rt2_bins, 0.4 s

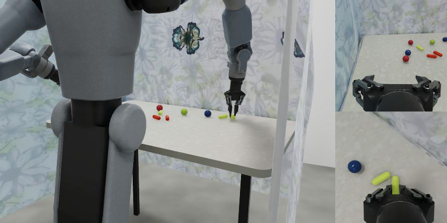R 621 -280 19, 15 8 -99, 50 -86 0, 17. L 304 319 134, 78 -24 -57, -28 -96 2, 103. Camera -705 -553 350, 89 40 -23, 41 -91 0

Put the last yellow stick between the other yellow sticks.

0 128 129 129 128 128 128 181 128 128 128 128 128 128 0
